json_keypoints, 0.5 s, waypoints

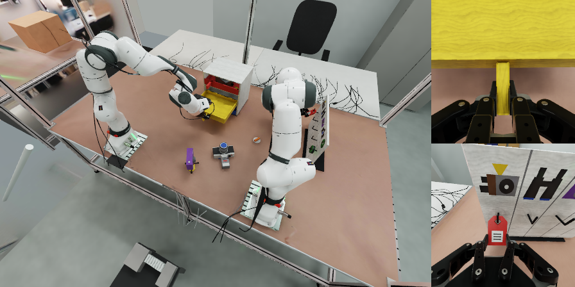R 656 -590 154, 7 -74 -67, -99 -10 2, 47. L 319 52 143, 50 -3 -87, -6 -100 0, 15. Camera -466 -403 1069, 53 25 -81, 43 -90 0
{"right": {"points": [648.0, -502.1, 235.2, 689.5, -586.9, 153.8, 622.4, -593.9, 154.9]}, "left": {"points": [259.6, 56.0, 246.7, 318.1, 34.3, 142.6, 320.3, 69.7, 142.6]}}

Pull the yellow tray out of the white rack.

{"right": {"points": [648.4, -502.1, 235.8, 698.8, -585.8, 154.0, 613.5, -594.3, 155.1]}, "left": {"points": [262.5, 56.9, 247.8, 321.4, 43.4, 143.6, 322.6, 63.3, 143.6]}}
